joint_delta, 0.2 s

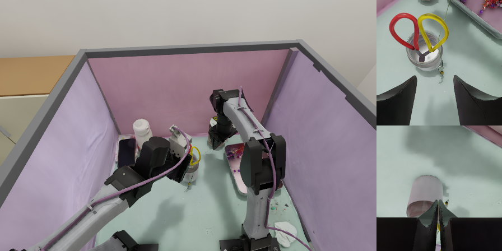R joints 11 113 107 -84 4 67, 352 -129 158, 3 -6 -100, -84 -55 1, 1. L joints -39 57 52 -27 2 1, 241 15 214, 63 -56 -54, -66 -75 0, 50. Camera -109 -3 806, 67 -2 -74, -4 -100 -1

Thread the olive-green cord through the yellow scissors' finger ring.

R479501520514597515499 L503497500492504502501
